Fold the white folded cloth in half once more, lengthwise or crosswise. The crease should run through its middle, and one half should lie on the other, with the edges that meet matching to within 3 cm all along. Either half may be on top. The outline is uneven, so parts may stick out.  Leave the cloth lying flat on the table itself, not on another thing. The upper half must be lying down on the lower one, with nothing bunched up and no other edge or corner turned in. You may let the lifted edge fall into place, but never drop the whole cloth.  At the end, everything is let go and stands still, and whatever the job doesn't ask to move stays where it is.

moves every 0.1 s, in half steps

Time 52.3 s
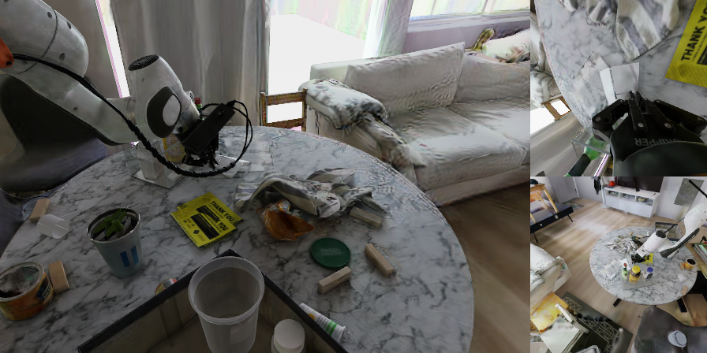C535 R458635451531591528445541427010e393522341

R483504483
R483502487
R484502489
R486502491
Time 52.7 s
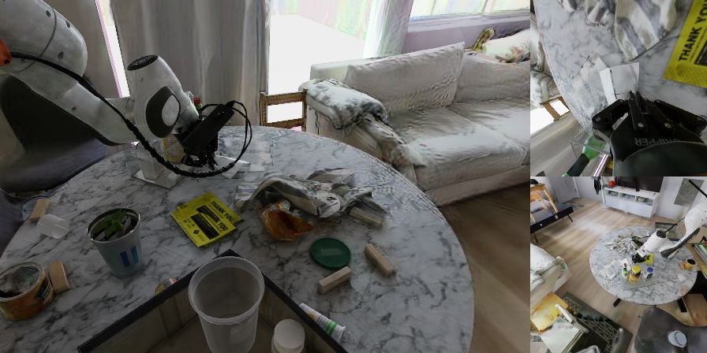C535 R458635451531591527445541427010e393522341

R486502491
R488502491
R491502492
R492502493
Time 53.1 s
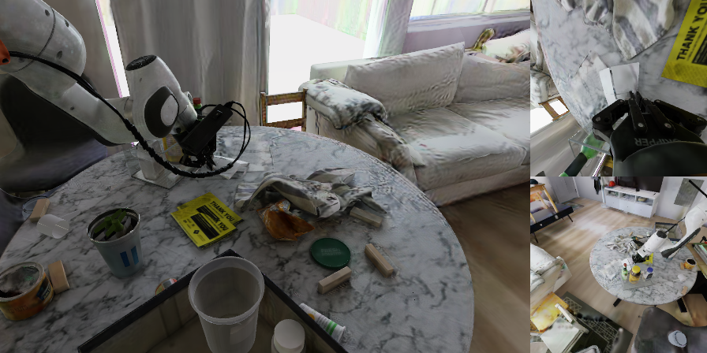C535 R457635450531591527445540427010e393521341

R494502495
R496500495
hold
hold
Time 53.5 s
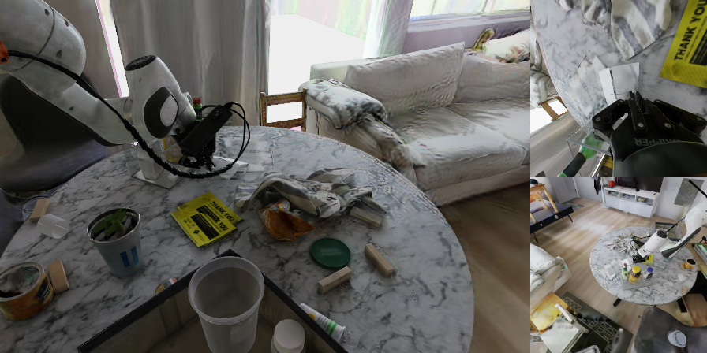C535 R456635449530591527445540427010e393520341

hold
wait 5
R498506501
R500510500
R499516498502500499514
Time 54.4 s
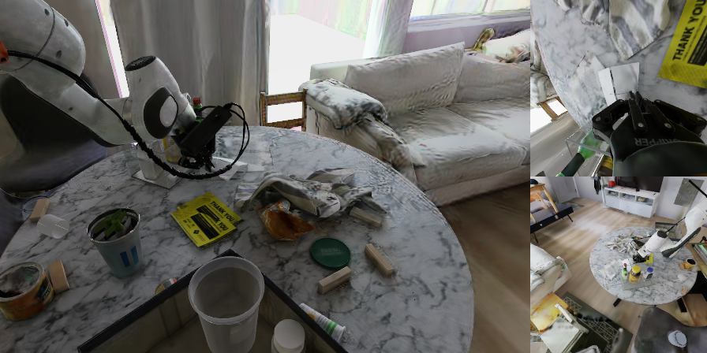C535 R456636449530592526444539427010e393520340

R499518498
R500516500502498499516
R504512502502498499508
R505508504502500499506
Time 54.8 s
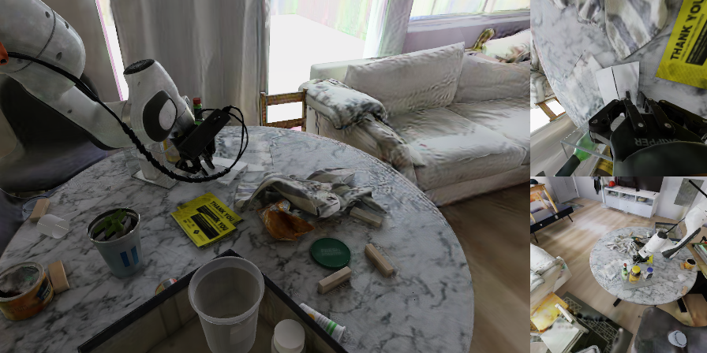C535 R455637448530592526444539427026e393520340

R506504505
R504494505
R504486502
R503456500
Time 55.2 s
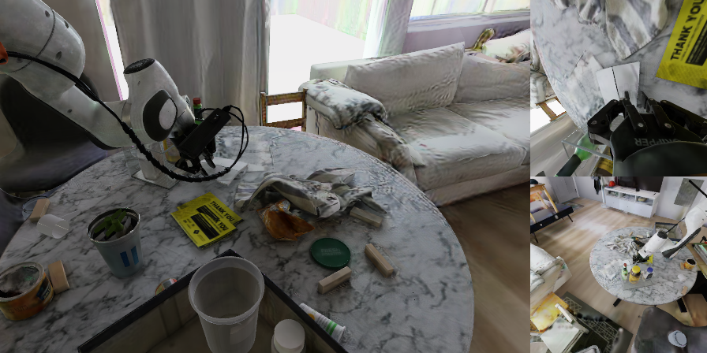C535 R455636448530592527445539427031e393519340

R499432496
R497404490
R493388480
R491394477
